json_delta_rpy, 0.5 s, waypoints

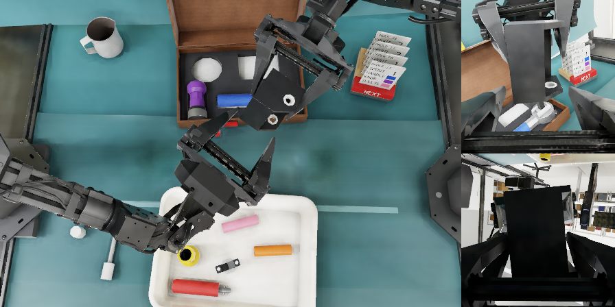R 106 -61 225, -75 53 -40, -53 -84 -11, 58. L 69 -28 195, 80 -60 1, -58 -78 -23, 68. Camera -159 -11 792, 30 3 -95, 2 -100 -2

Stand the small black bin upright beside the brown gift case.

{"right": {"position": {"x": 0.1, "y": -0.3, "z": 0.8}, "rotation": {"roll": -0.2, "pitch": -0.1, "yaw": -0.1}, "grip": 0.00}, "left": {"position": {"x": 33.0, "y": -22.5, "z": 0.8}, "rotation": {"roll": -1.5, "pitch": -1.0, "yaw": 0.8}}}
